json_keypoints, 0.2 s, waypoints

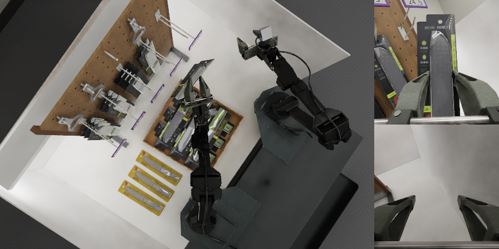R 288 -433 272, 75 -35 -56, -48 -87 -9, 68. L 355 -157 304, 64 -69 32, -57 -72 -41, 38. Camera 251 54 1436, 3 -4 -100, -82 -57 0
{"right": {"points": [197.7, -391.2, 339.6, 308.8, -394.7, 276.3, 266.6, -472.0, 268.3]}, "left": {"points": [278.3, -73.4, 264.9, 338.8, -177.6, 291.9, 371.9, -135.9, 315.7]}}

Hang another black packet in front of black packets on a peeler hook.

{"right": {"points": [197.8, -391.1, 339.7, 309.0, -394.5, 276.5, 266.7, -471.9, 268.4]}, "left": {"points": [272.8, -85.9, 255.9, 359.8, -159.5, 294.8, 368.7, -142.8, 301.2]}}
